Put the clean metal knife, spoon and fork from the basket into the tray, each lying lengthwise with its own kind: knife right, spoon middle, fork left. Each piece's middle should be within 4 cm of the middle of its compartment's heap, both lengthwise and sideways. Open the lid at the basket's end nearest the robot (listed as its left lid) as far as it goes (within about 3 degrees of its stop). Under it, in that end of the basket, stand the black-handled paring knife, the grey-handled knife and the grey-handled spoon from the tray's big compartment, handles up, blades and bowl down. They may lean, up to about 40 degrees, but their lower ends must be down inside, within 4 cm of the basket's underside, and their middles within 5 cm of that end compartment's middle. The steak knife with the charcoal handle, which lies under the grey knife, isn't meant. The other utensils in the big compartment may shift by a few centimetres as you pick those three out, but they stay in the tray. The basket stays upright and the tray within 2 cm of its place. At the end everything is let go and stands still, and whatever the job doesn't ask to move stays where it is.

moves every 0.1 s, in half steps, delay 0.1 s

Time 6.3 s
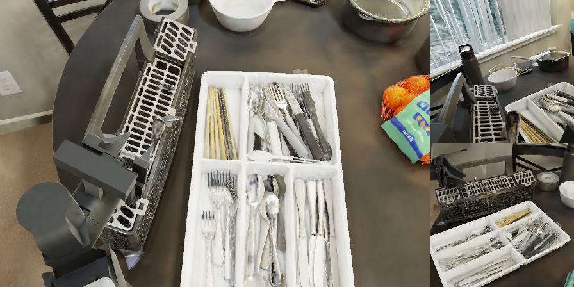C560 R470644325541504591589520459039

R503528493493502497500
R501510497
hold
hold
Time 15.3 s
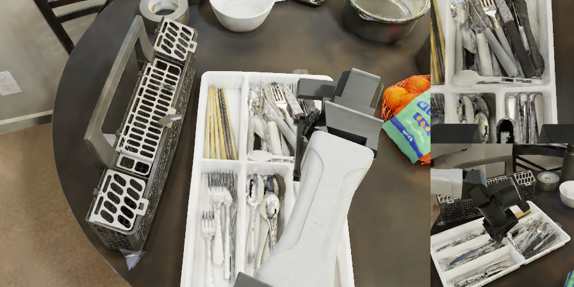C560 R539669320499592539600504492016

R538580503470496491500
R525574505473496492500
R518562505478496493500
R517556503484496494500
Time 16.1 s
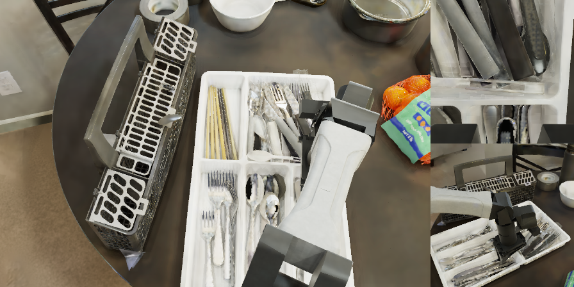C560 R544687319500598518600502492016

R505516504495496496500
R506514506497496495500
R505516504495496496500
R505514504495496496500
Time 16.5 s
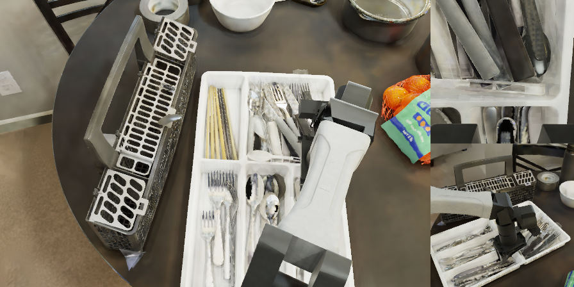C560 R544687320500598518600501492016

R503514501495496496500
R502508499
hold
hold
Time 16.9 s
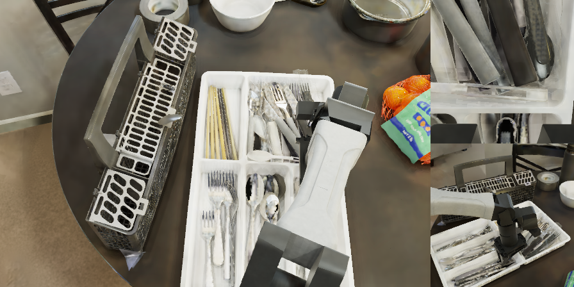C560 R545689320501599516600499494016

hold
R501500502500500500517
R500500500500500500517
R500500500501500502511
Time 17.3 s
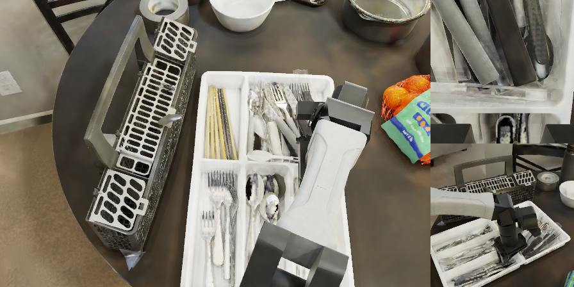C560 R545689320502599516600499495028

hold
hold
hold
hold
R502494499504502499500
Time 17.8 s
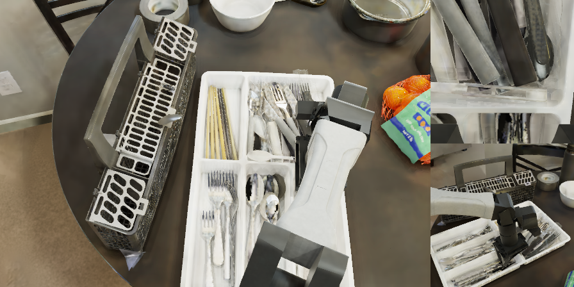C560 R545689320502599516600499495032

R505484497507502500500
R500458493517502501500
R498428494527502501500
R497408507542502501500
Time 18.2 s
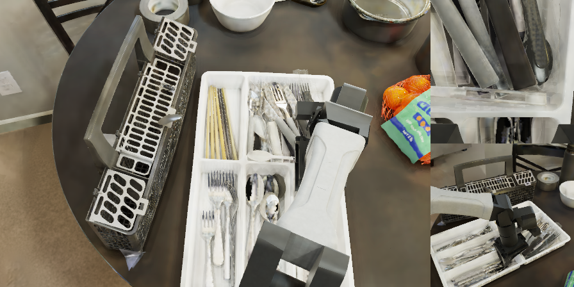C560 R545689321503598521600498495032

R497396521552504502500
R480416549559504509500
R463446570559504516500
R441472585563502530507
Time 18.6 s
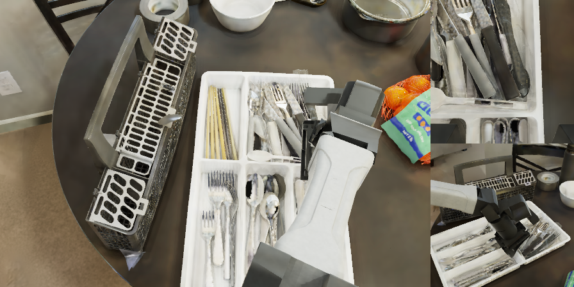C560 R547678329506587549600497493032

R424482588566498538507
R404464576569490543508
R388440562570482547500
R372416534567470547506
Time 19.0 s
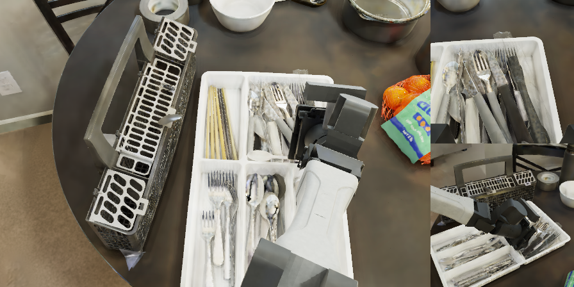C560 R541679346498559581599510495041

R367406513564464546500
R360406477558456541507
R355410452551448538505
R350422422543442532506
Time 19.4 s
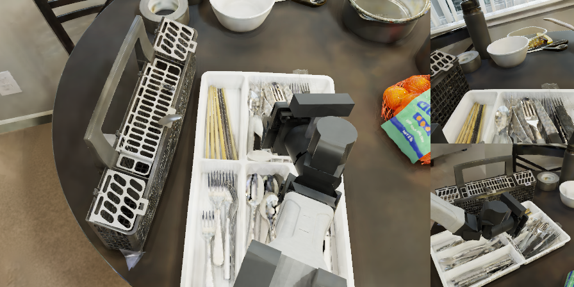C560 R526668352477518596596521519048

R351428402537440526500
R364442396525444520505
R379454397516448513500
R392472427508458509500
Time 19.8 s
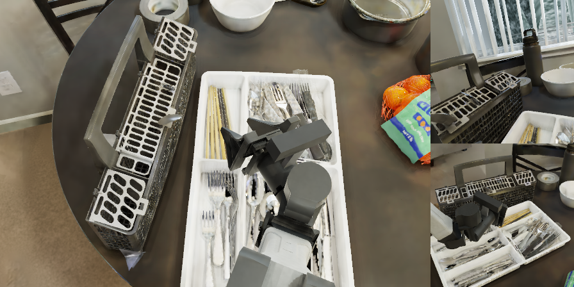C560 R506658341452490587585519549053

R398488455504468507500
R405500486499480506500
R412512505496488505500
R438518512496496505500
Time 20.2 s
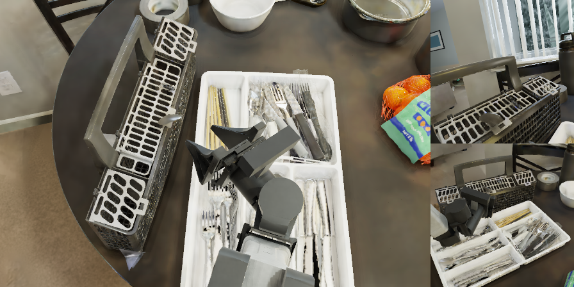C560 R491656336439485577576517563054

R464520514495502503500
R488516510497504502500
R498506508
R501502504
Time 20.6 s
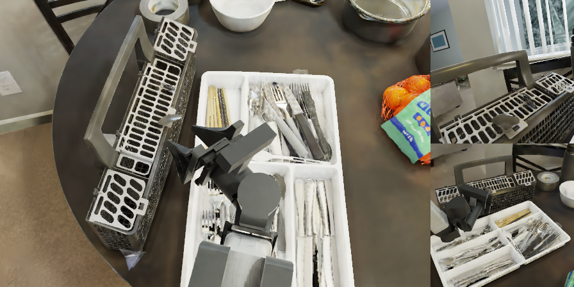C560 R484659337437486577574519564054

R498502504
R498500504
hold
hold
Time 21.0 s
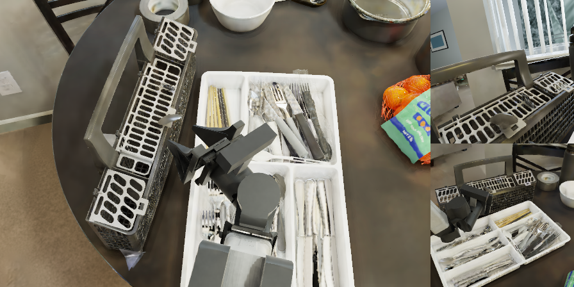C560 R485659338438486577575519564054

hold
hold
hold
hold
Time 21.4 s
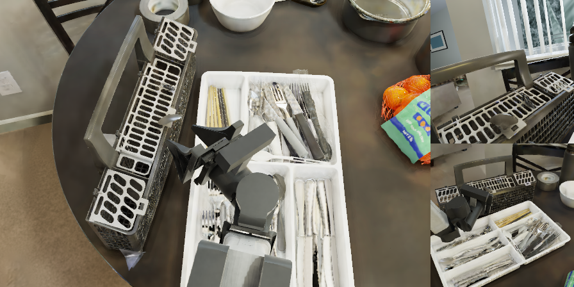C560 R484659338438486577575519563054

R494496506
R490496514500498500500
R479492526502494499500
R471488536502494499500
R470490534
R474488529503496498500
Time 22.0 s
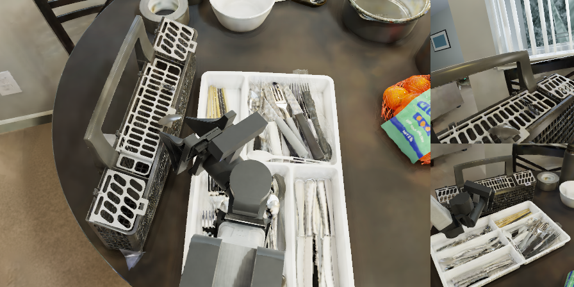C560 R480658342436486575573519566054

R485492524
R490494521
R496498512
R497498507
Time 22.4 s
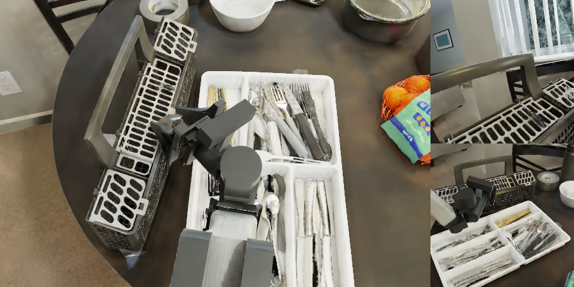C560 R477657346435485574572518567054

hold
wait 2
R501498502498500501495
R501498502500502500495
R501500502500500500495
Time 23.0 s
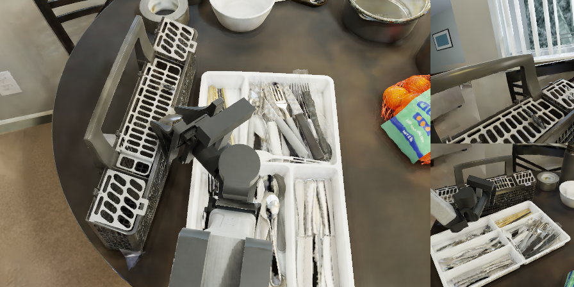C560 R477657347435486575572518567049

R500500500500500500495
R500498500500500500495
R500500500500500500495
R500500500500500500495
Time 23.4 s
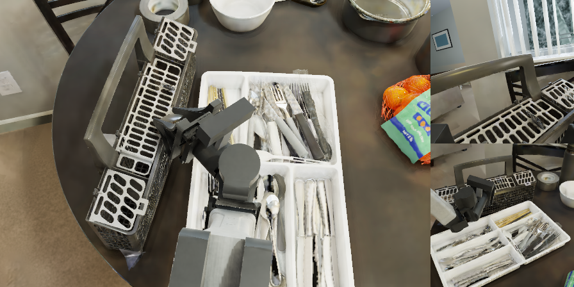C560 R477657347435486575573518566041

R500500500500500500495
R500500500500500500495
R500500500500500500495
R502500499500500500495
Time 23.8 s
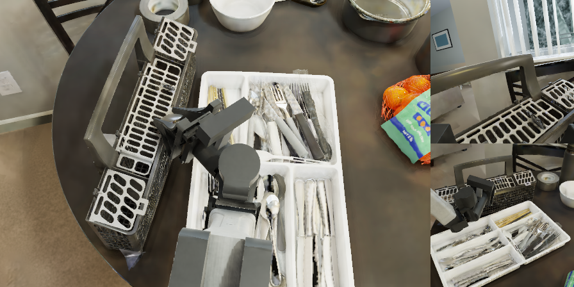C560 R477657347435486575573518567038

R500496500497508499508
R500492500493514500500
R498482501487532499500
R494474499482546495500
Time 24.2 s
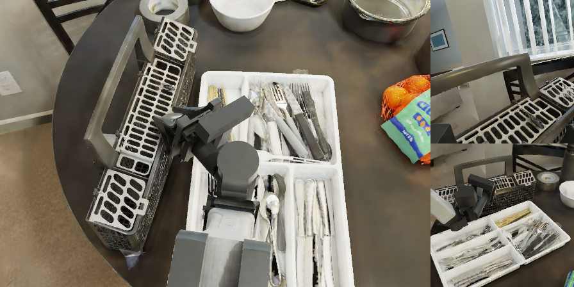C560 R477657347438488578575521563038

R495464496479560494500
R498456497481564493500
R509452499481570493500
R519446500482572495500
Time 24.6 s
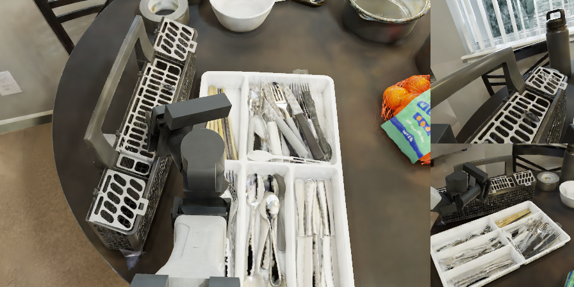C560 R474656348461505592590525537038

R526440502485574496500
R530432506485574496500
R532420505491566497500
R537406505499558498500
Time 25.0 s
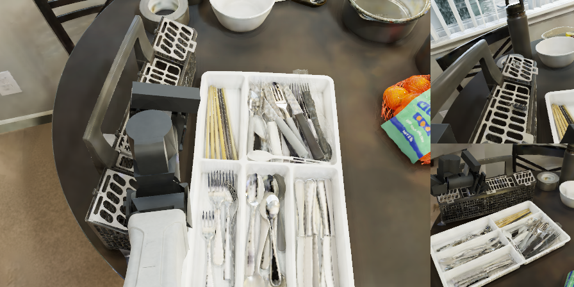C560 R472655347493526596598522501039

R543386503510542501500
R546370501517528503500
R541364492518518505500
R531364489519510507500
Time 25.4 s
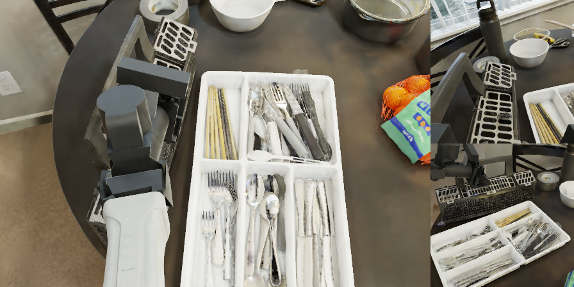C560 R476648347512531594597517482039

R529364486519506507500
R532366483516506506500
R534368482516504506500
R532364483518504505500
